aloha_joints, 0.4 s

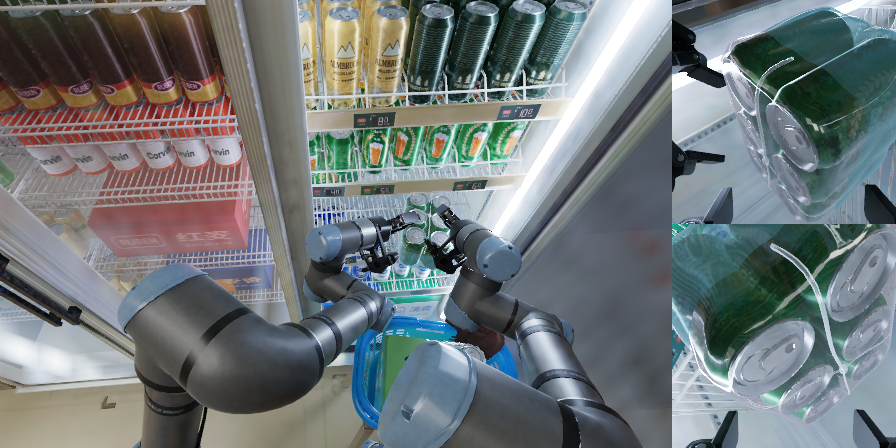R joints 61 -81 123 -179 -69 209, 640 -310 133, 76 -3 -64, 50 65 57, 78. L joints 53 -60 106 -198 -106 126, 641 -193 130, 51 -73 -46, 14 60 -79, 87. Camera 73 2 890, 60 0 -80, -1 -100 0
[0.933, -1.054, 1.858, -3.450, -1.850, 2.197, 1.00, 1.059, -1.416, 2.153, -3.123, -1.210, 3.652, 0.89]

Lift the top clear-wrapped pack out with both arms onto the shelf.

[0.929, -1.126, 1.948, -3.446, -1.839, 2.236, 1.00, 1.054, -1.501, 2.244, -3.154, -1.245, 3.522, 0.60]
